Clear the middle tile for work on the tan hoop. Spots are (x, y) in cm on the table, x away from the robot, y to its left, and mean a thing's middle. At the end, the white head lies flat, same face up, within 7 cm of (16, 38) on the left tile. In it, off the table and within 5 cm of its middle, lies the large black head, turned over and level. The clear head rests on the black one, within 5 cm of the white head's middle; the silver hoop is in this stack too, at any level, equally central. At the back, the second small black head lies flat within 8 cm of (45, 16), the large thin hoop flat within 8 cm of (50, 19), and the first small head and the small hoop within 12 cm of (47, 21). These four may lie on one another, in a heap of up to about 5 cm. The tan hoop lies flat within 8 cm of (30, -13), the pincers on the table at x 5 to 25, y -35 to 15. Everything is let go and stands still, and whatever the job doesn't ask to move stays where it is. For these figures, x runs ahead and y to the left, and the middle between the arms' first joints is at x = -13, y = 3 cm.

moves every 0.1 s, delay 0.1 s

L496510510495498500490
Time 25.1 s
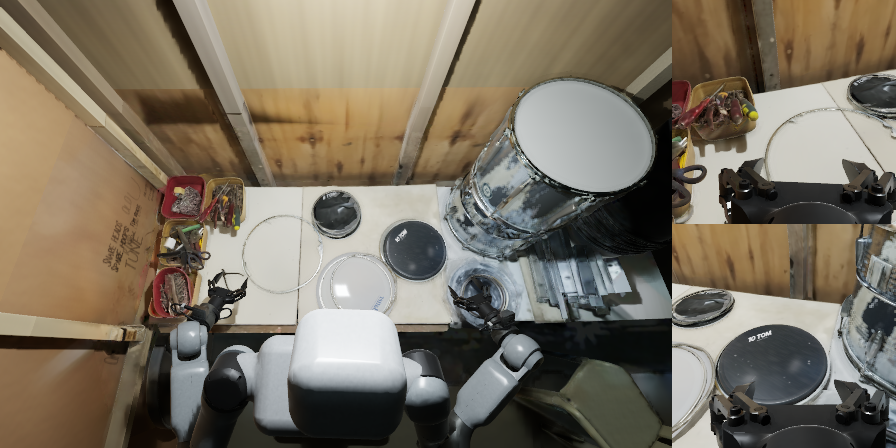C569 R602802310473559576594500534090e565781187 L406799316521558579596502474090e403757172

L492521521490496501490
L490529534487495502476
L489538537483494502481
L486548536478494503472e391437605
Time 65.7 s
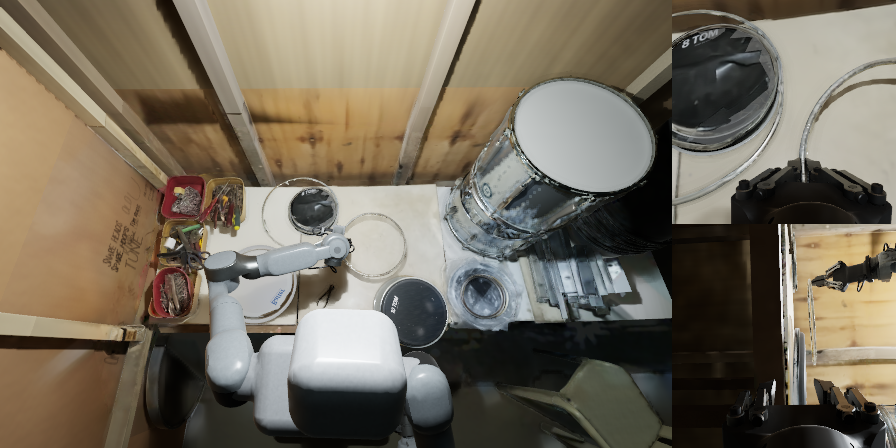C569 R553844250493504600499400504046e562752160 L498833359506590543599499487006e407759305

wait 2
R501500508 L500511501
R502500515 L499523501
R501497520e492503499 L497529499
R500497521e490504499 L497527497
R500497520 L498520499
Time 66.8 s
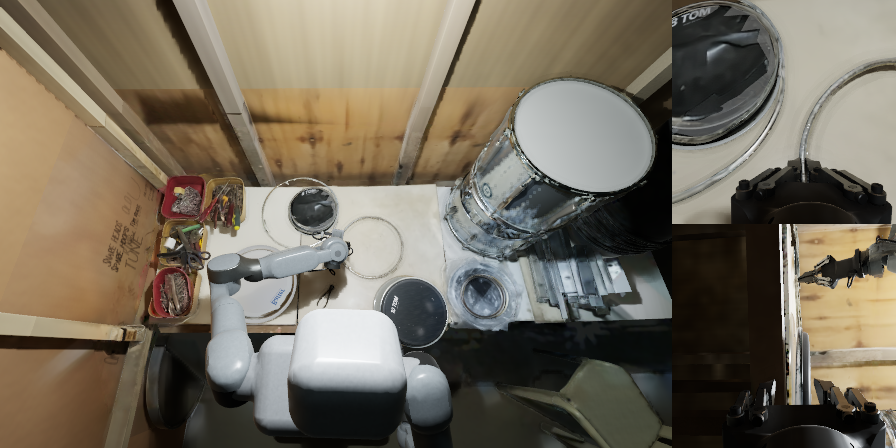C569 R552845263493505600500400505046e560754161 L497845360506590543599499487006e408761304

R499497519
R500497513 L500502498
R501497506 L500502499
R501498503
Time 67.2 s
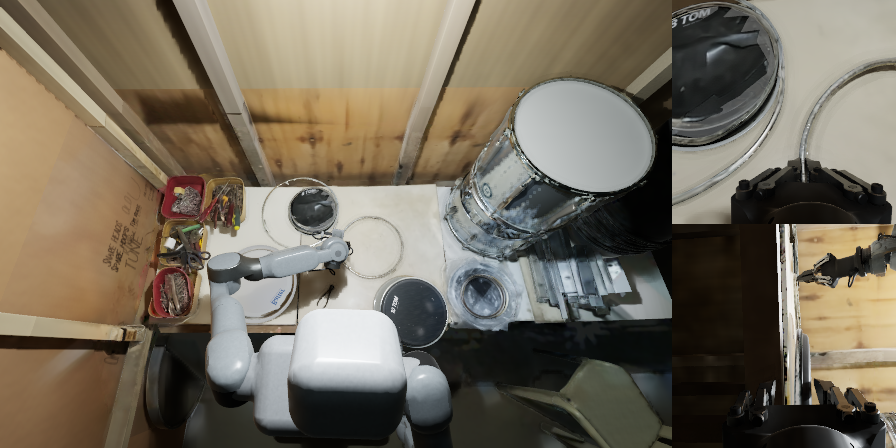C569 R552844267493505600500400505046e560755161 L497845360506590543599499487006e408760305

R501498503
R501498502
R501498502
R501498502
R501499502
R500499501
hold
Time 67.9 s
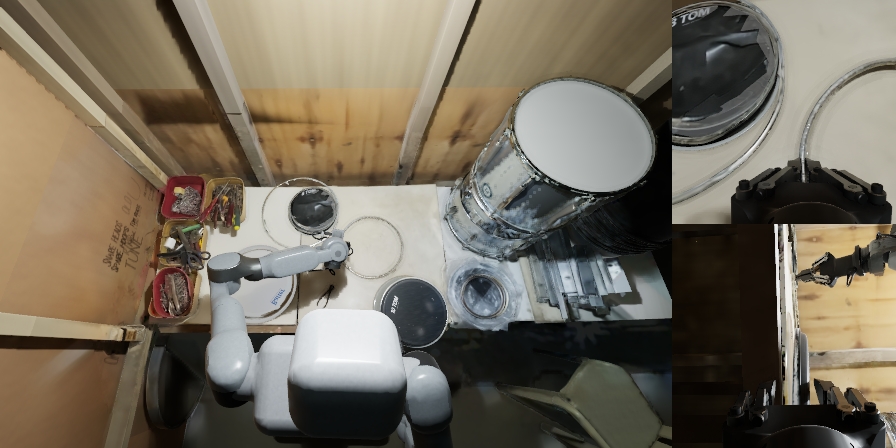C569 R552844268493504600500400504046e560755162 L497846360506590543599499487006e408760305

hold
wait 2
R500500499500500500460 L500500500500500500517
R500500499500500500460 L500500500500500500517
R500500500500500500466 L500500500500500500513
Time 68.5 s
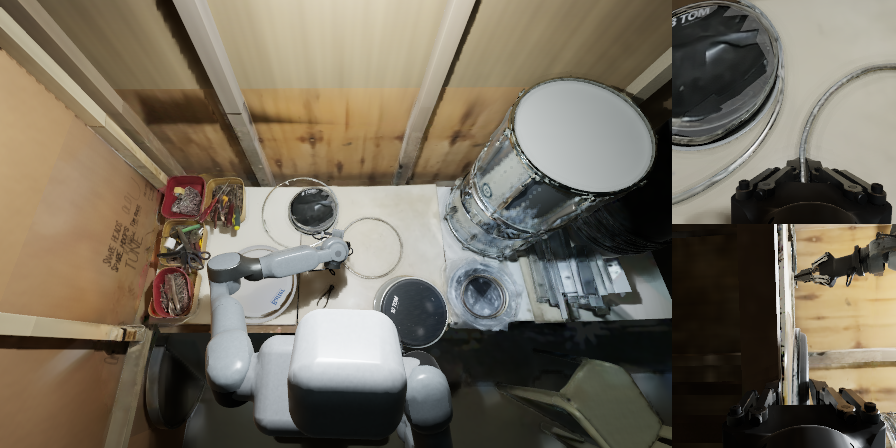C569 R552843268493503600500400503026e560755162 L497846360506590543599499487018e408760305

R500503499499500499475
R500503499499500499475
R500503499499500500475
R500503499
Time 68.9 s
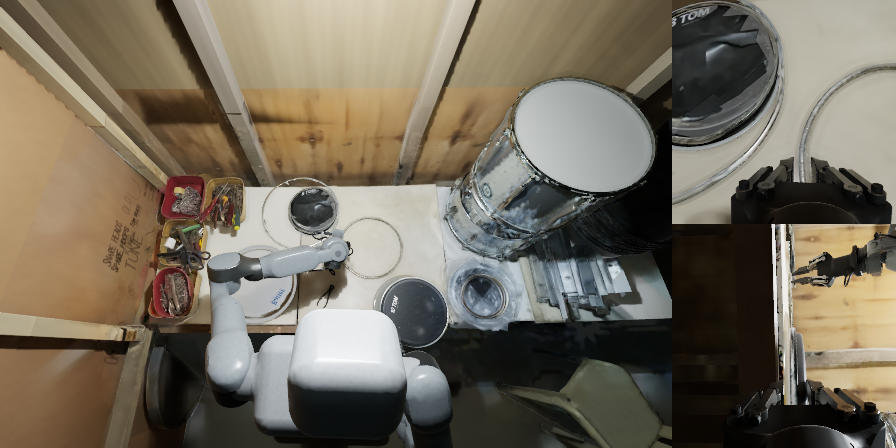C569 R552843268493503600499400503026e560755162 L497846360506590543599499487021e408760305

R500503499 L500486500
R500502499 L500472499
R500502499 L493458504
R500503499 L484454506501502499500
R500493499 L463462513502504499500
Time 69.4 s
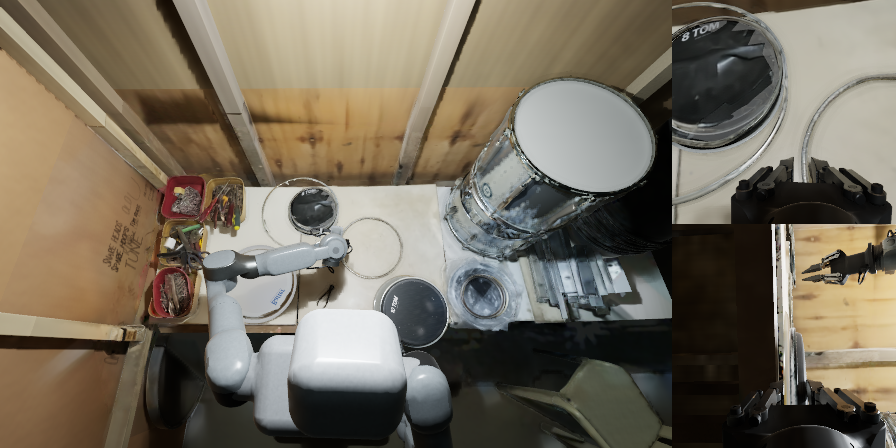C569 R552843268493503600499400503026e560754161 L495835360506590542599499486021e404756305

R500483499 L447472517502505499500
R499475502 L437478518502505500507
R499471506 L440477518503506500507e451465479
R499471509 L440477518503506500507e455463477
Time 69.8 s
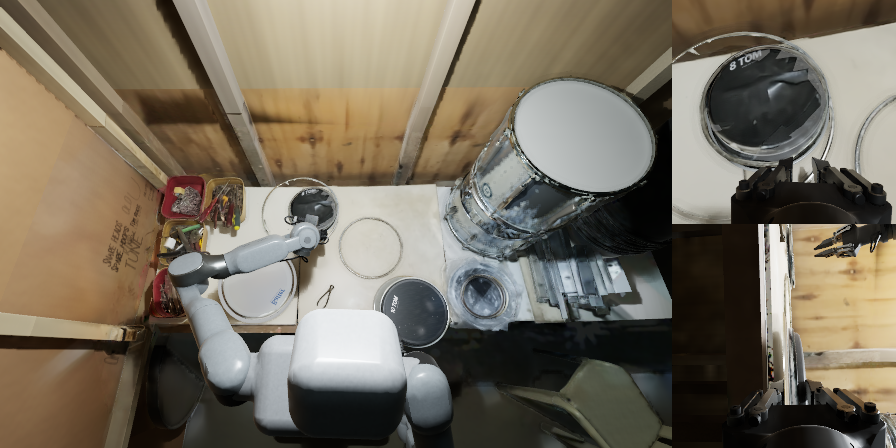C569 R552837268493506600499400506024e561748158 L471823368512589544597498477026e383744298

R499471511 L438478518502505500500
R500480508 L438480517502505500505
R500488504 L438479518502505500500
R501494502 L436479520502504500505
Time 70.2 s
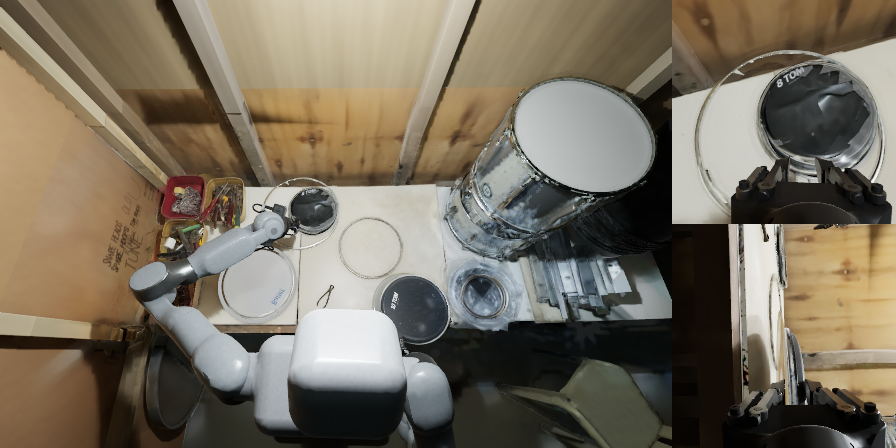C569 R551831271493506600499400506023e562744157 L447815375517588544595498468032e368729288

R500494502 L433479520502504501500
R500495502 L433481518502505501505
R500497501 L433481519502505501500
L443485516502503501500
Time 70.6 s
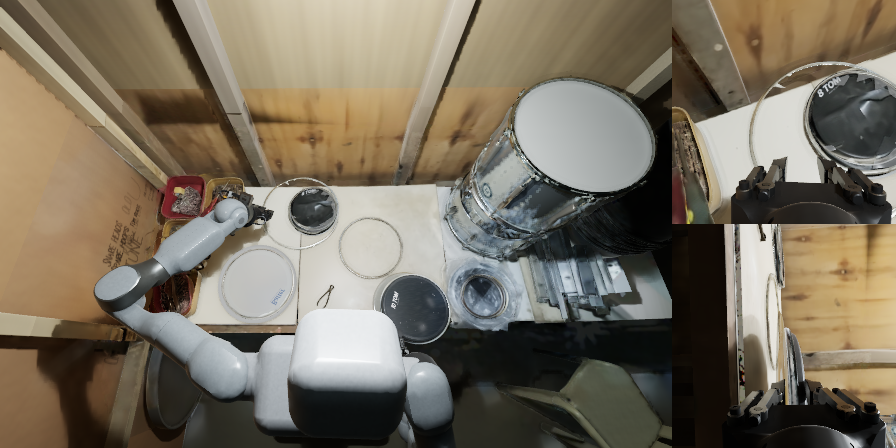C569 R551830271493504600499400504023e562744156 L425807382521587545592498460036e361714282

L454487513501501501500
L477494506e499489497
L490497504
hold
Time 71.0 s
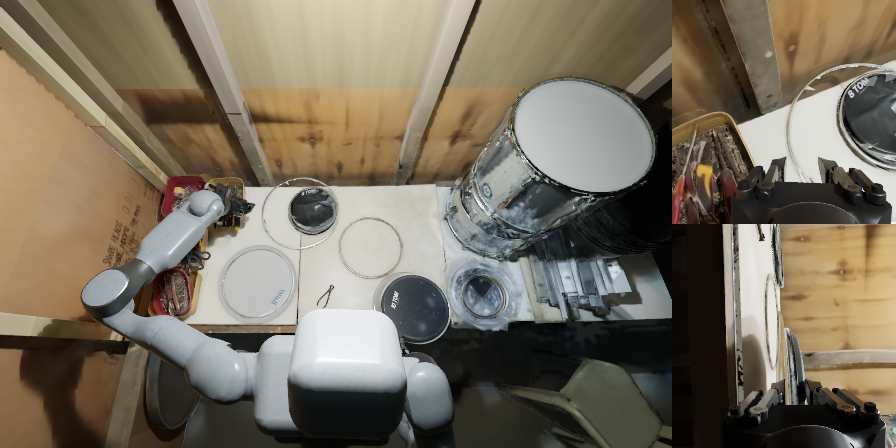C569 R551829271493504600499400504023e562744156 L411803386521586545591499458037e359708278

hold
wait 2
R497491512497496502490
R495482523493493505490
R490465539490488508490
